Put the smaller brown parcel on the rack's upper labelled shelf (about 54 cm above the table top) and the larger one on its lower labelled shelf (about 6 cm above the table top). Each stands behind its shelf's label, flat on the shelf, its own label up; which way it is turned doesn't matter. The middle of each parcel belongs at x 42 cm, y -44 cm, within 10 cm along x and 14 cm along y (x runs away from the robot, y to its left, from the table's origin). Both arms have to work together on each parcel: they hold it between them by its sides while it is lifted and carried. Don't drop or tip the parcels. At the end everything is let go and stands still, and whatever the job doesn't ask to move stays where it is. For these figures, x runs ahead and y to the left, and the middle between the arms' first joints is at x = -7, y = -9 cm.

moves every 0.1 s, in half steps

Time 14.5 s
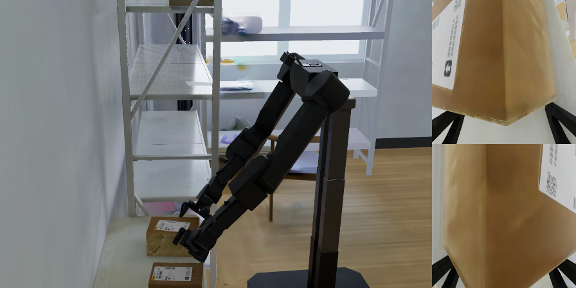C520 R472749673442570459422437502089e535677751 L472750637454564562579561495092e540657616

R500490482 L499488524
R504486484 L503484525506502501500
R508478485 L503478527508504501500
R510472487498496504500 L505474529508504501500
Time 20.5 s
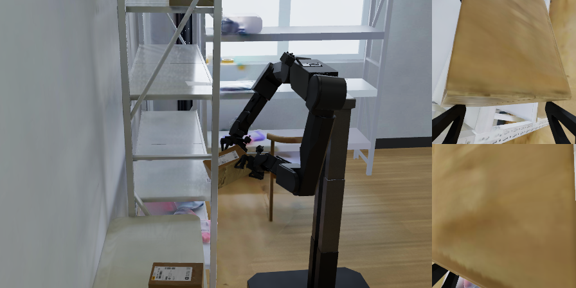C520 R515723799467572439429439465089e567622845 L529726767435550557574560531092e577692664

R385508471493488505500 L379498519501492508500
R394516458494490503500 L385504505501494506500
R414528456494492501500 L408518498500494504500
R431538456494492501500 L422526495499496506500
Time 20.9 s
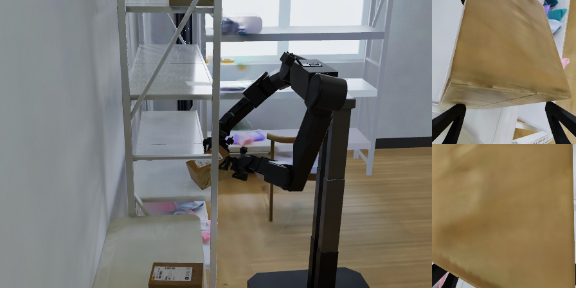C520 R494725797468571437433436461089e560632840 L512727767431546556570561537092e569689668

R462548462494494499500 L450538496
R480550464494496497500 L462542496494498501500
R498546468494494495500 L472540495494498499500
R497540470496494498500 L474532495494500499500e470486513
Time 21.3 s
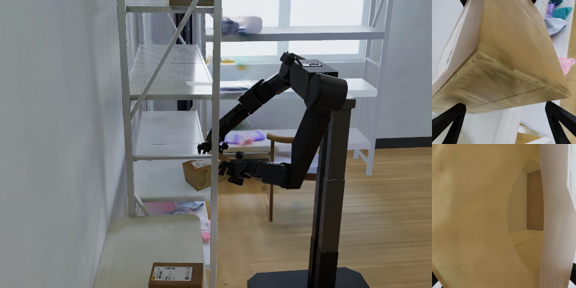C520 R489731796469571436434436461089e555639835 L508733766430545556570560539092e567688671

R497526477496496498500 L483518486494500501500e474490497
R495518489496496498500 L490506481491502505500
R491512507 L499504474494502503500
R483512524 L499502472496502504500
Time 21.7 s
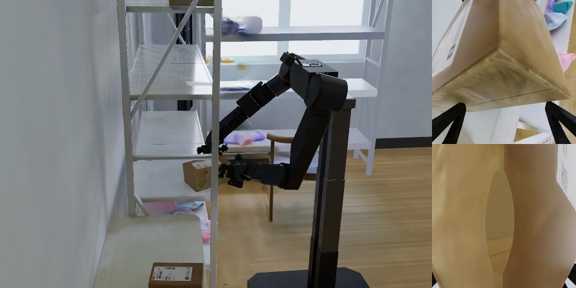C520 R489733794472568433434435462089e554642833 L507735764430547555570560538092e566688669

R483508528 L498502480
R487506529506504501500 L499508488
R491506525506504501500 L499516488494500501500
R491506527506504501500 L498518486494500501500
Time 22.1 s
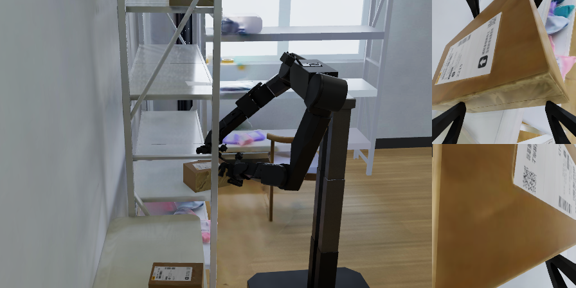C520 R488733794473568431434435462089e553642832 L507733764430544556569561539092e566688668

R491506525506504501500 L498520484492502499500
R491506525506504501500 L498520484492502499500
R494504517 L499514492
R495502511 L495512491
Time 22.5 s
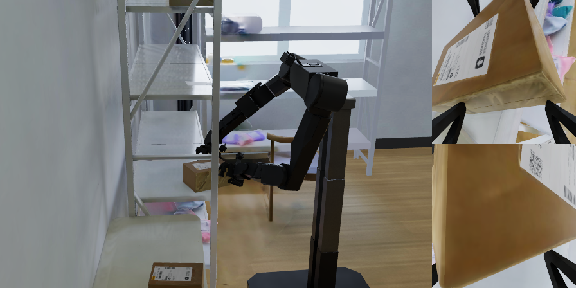C520 R488734797472569433434436461089e553642832 L508733764430544556570561538092e566688668

R497500506 L495508491
L495506493
L495504493
L495504493
L495504493
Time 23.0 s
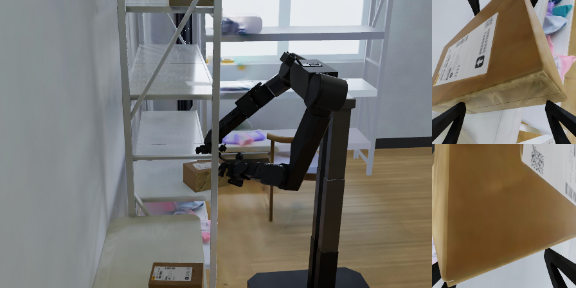C520 R487734797472569433434436461089e552642832 L507733764430545556570561537092e565688668

L498504496
hold
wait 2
R511500509 L527502493497500488500
R520500518 L552502488495500475500
